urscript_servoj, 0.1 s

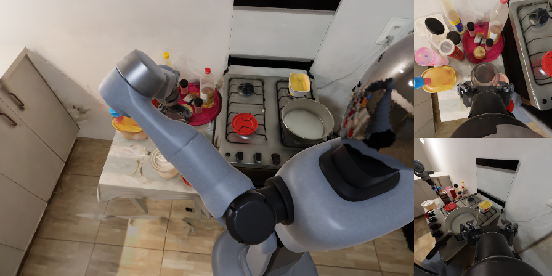R joints -142 47 111 122 54 -32 -49, 303 -458 383, 75 31 -59, 39 -92 1, 102. L joints 126 62 -47 -83 -119 36 14, 557 247 208, 14 -10 -98, -58 -82 0, 99. Camera -106 342 1113, 49 -18 -85, -33 -94 0
servoj([-2.4817, 0.8223, 1.9328, 2.1245, 0.9338, -0.5527, -0.8548]) # right
rq_move(0) # right
servoj([2.2035, 1.0884, -0.8270, -1.4539, -2.0768, 0.6346, 0.2448]) # left
rq_move(7) # left

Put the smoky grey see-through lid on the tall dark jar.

servoj([2.2321, 1.1293, -0.8317, -1.3954, -2.0793, 0.6823, 0.2806]) # left
rq_move(20) # left
